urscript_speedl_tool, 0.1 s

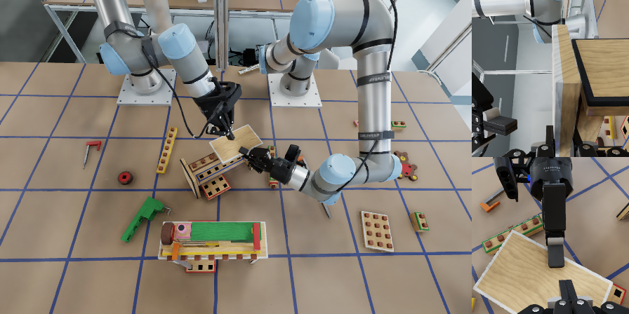R 7 568 401, 42 88 -23, -47 0 -88, 0. L 50 635 384, -89 0 46, 0 100 1, 17. Camera 809, 4 87 50, 100 -4 0

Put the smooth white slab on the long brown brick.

speedl(in_tool([0.000, 0.000, 0.000, 0.00, 0.00, 0.00]), a=5) # right
rq_move(255) # right
speedl(in_tool([0.000, 0.000, 0.000, 0.00, 0.00, 0.00]), a=5) # left
rq_move(167) # left
